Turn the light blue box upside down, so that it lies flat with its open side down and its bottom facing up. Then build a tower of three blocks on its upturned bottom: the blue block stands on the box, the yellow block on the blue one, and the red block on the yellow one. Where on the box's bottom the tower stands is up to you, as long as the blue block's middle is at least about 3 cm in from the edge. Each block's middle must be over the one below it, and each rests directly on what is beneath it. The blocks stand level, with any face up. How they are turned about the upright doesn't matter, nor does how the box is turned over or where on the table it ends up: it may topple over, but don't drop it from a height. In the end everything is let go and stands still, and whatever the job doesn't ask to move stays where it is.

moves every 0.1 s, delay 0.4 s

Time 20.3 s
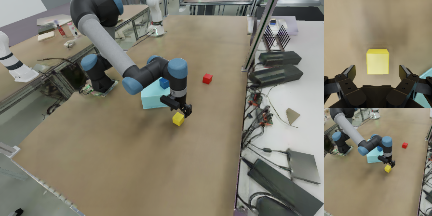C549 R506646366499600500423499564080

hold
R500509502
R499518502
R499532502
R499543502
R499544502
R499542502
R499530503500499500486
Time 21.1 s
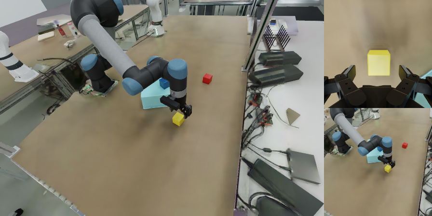C549 R506648366500600500423500564080

R499519503500499500486
R499509503500499500460
R499503502500500500460
R499501502500500500460
R499500502500500500460
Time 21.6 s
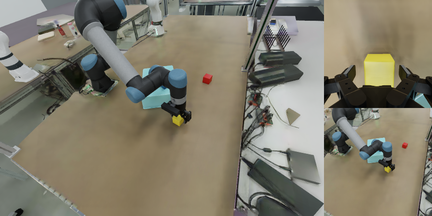C549 R506659366500600500423500564080

R499500502500500500460
R499500502500500500460
R499500502500500500460
R499500502500500500460
R499500502
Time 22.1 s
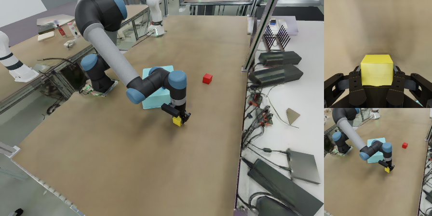C549 R506660366500600500423500564047

R499500502
R499485502
R499470502501502500490
R497445509501504500490
R496423515500506500490
R490414535500508500490
R485412553500510500490
R479420573500511500490
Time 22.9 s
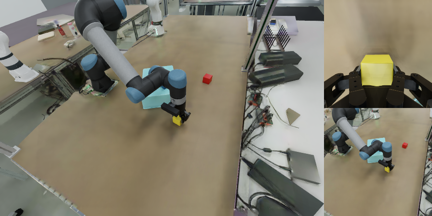C549 R506657366500600500423500564047

R474429587500512500490
R470437596500512500490
R468442600500512500490
R468448601500512500490
R468453601500512500490
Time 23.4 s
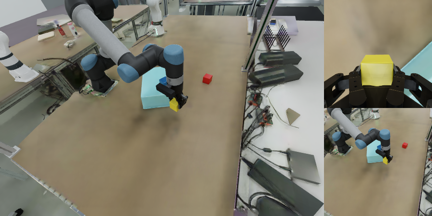C549 R503634377500600500429500571047

R474475582500511500490
R479496564500510500490
R486506541500507500490
R491508525500504500490
R495506514
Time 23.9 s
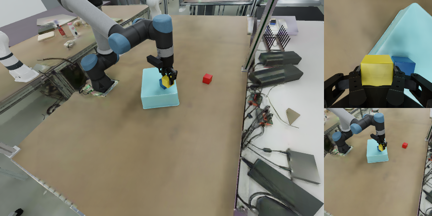C549 R494617405500600500439500579047

R497502508
R499501505
R499500504
R500499503
R500499502
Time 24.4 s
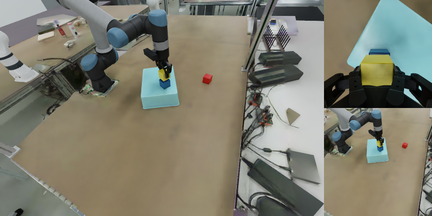C549 R490617417499600500444499583047

hold
hold
hold
hold
R499504498
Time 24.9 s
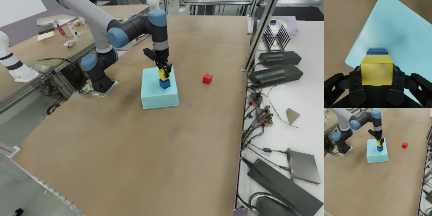C549 R490617418499600500444500583047

R498509497
R498512497
R498514497
R498513497
R499511498
R499508498500500500533
R499507498500500500533
R499505498500500500533
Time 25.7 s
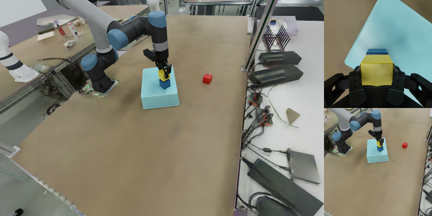C549 R490619418500600500444500583047

R499504498500500501533
R499503498500500501533
R499502499500500501518
hold
hold
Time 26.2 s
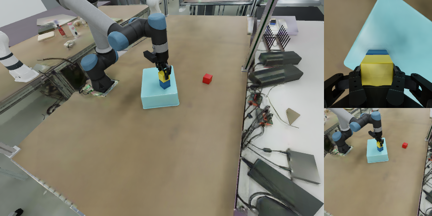C549 R489621418500600500444500583055

hold
hold
hold
hold
R501486500
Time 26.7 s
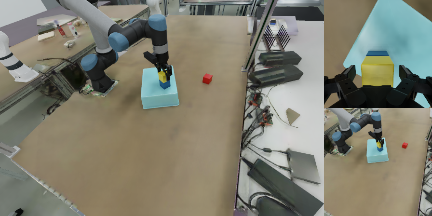C549 R489622418499600500444500583080

R501472500
R515462506500497499500
R529455513500495499500
R550475522500492499500
R566497531500490499500
R578519537500489500500
R585534541500489500500
R589543542500489500500
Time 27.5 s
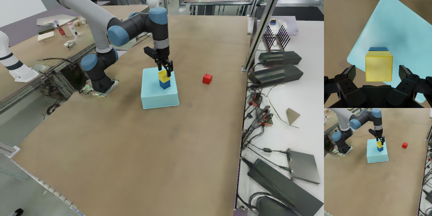C549 R492614419499600500443500582080

R591547543500489500500
R591549543500488500500
R591549544500488500500
R591550544500488499500
R591550544500488499500
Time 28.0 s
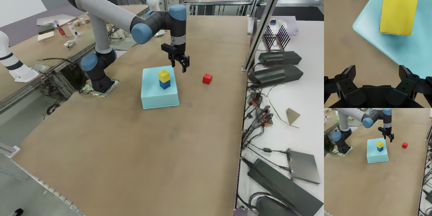C549 R514619428499600500434500575080

R589549543500489499500
R587547542500489500500
R573541536500491500500
R561534531500492500500
R541524522500494500500
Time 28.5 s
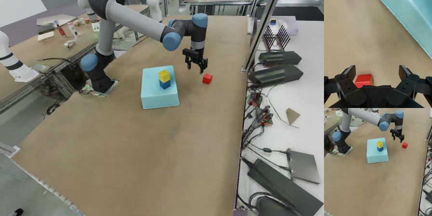C549 R542633440499600500426500567080

R525516515500496500500
R513509510
R506505506
R503503504
R502502503
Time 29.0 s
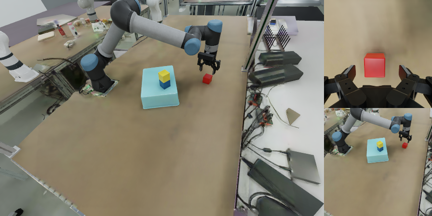C549 R563644450500600499420500560080

R501502503
R500501502
hold
hold
hold
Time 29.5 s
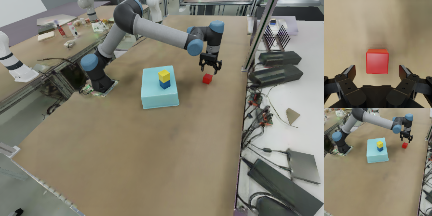C549 R565646451500600499419500559080

hold
R500509498500501500500
R500518497
R500531497500502500500
R500542496
R500544496
R500541496
R499530497500502500486
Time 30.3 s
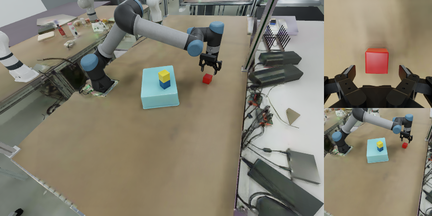C549 R565648452500600499419500559080

R499518497500501500486
R499508497500501500460
R499502497500501500460
R499500497500501500460
R500500497500501500460
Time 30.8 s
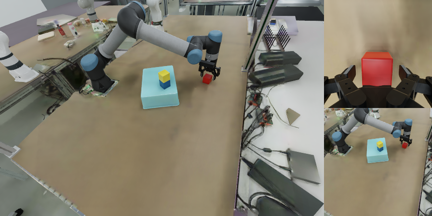C549 R565659451500600499420500560080

R500500497500501500460
R500500497500501500460
R500500497500501500460
R500500497500501500460
R500500497
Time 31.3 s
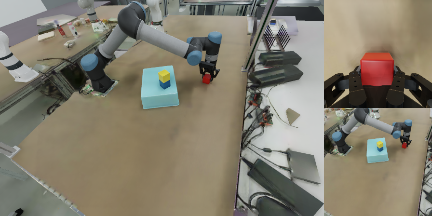C549 R565660451500600499420500560047

R500500497
R499485497
R499470497
R485449491500503500490
R473430485500505500490
R452425476500507499490
R434426470500509499490
R421430465500510499490
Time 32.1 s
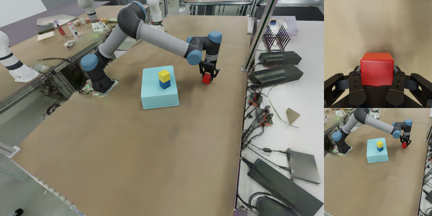C549 R565658451499600500420500560047

R413433462500510500490
R409435461500510500490
R407436460500510500490
R406437460500510499490
R406438460500510499490
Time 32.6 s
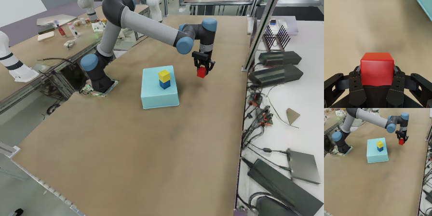C549 R550638444499600500425500566047

R406439460500510499490
R406439460500510499490
R406443461500510500490
R407447462500511500490
R425470470500510500490
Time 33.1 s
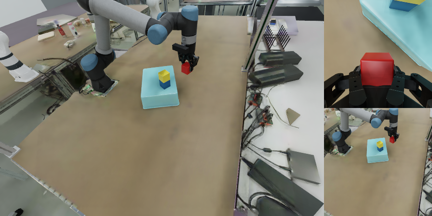C549 R523619432499600500432500574047

R442492477500508500490
R463502486500506500490
R479505492500503500490
R489503496
R495501498
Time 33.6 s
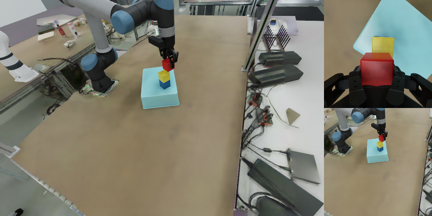C549 R496604420499600500441500581047

R497499499
R498499499
R499498500
hold
hold
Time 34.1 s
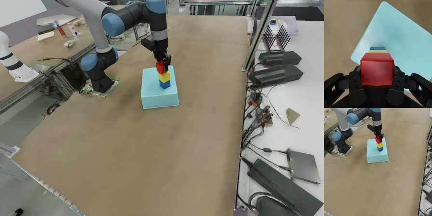C549 R489606418499600500444499583047

hold
hold
hold
hold
R503504502
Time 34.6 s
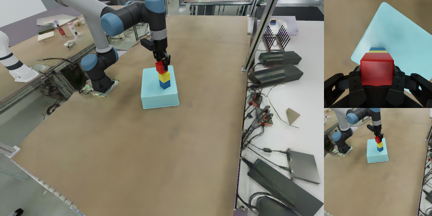C549 R489605417499600500444500583047

R505508503
R506512504
R505515504
R504514503
R502511503
R501508502500500500533
R501506502500500500533
R501505502500500500533
R501504502500500500533
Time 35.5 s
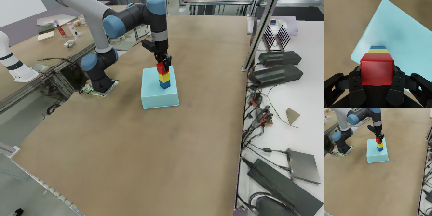C549 R490607418500600500444500583047

R500504501500500500532
R500503501500500500518
hold
hold
hold
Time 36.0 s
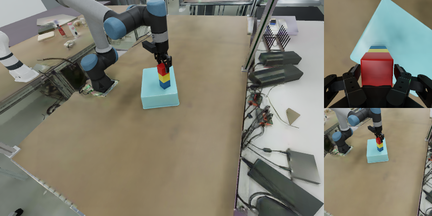C549 R490609418500600499444500583070

hold
R500486500
R500473500
R500452500
R500434499
R500432499
R500435500
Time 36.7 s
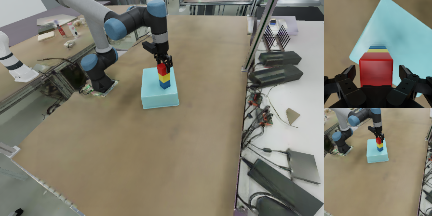C549 R490609419500600500444500583080

R500452500
R500467500
R500480500
R500487500
R500491500
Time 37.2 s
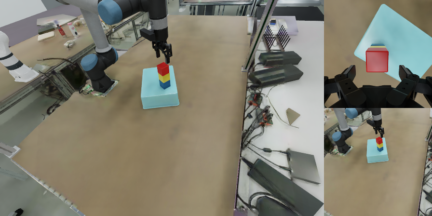C549 R490593419499600500444500583080

R500493500
R499495500
R499496500
hold
hold
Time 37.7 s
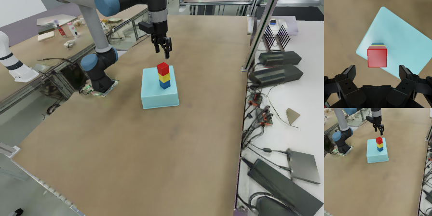C549 R491588419500600500444500583080

hold
hold
hold
hold
hold
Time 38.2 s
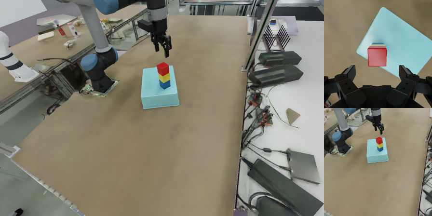C549 R490586419500600499444501583080

hold
hold
hold
hold
hold
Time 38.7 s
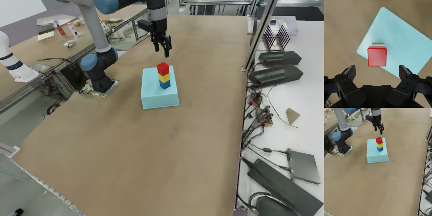C549 R490586419500600499444501583080

hold
hold
hold
hold
hold
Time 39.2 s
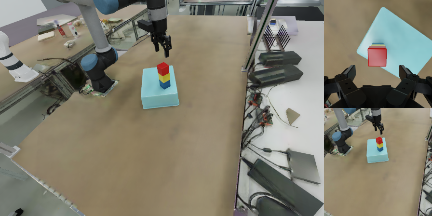C549 R490586419500600499444501583080

done
